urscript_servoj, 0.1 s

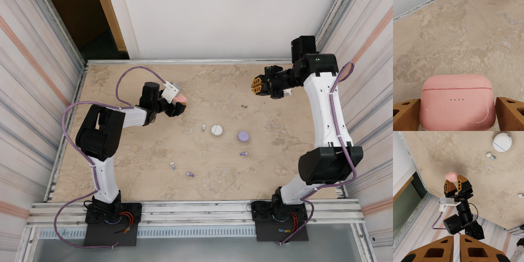R joints 1 93 104 -77 -38 87, 342 -198 304, 32 61 -72, -90 -4 -43, 3. L joints -19 114 61 19 22 14, 465 78 72, 61 -60 -52, -71 -70 -3, 60. Camera -174 0 939, 49 0 -87, -1 -100 0
servoj([0.0102, 1.6147, 1.8127, -1.3513, -0.6622, 1.5271]) # right
rq_move(248) # right
servoj([-0.3387, 1.9882, 1.0604, 0.3336, 0.3754, 0.2486]) # left
rq_move(90) # left

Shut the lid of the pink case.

servoj([0.0092, 1.6190, 1.8087, -1.3582, -0.6650, 1.5161]) # right
rq_move(249) # right
servoj([-0.2737, 2.0005, 1.0233, 0.1760, 0.3055, 0.2885]) # left
rq_move(202) # left
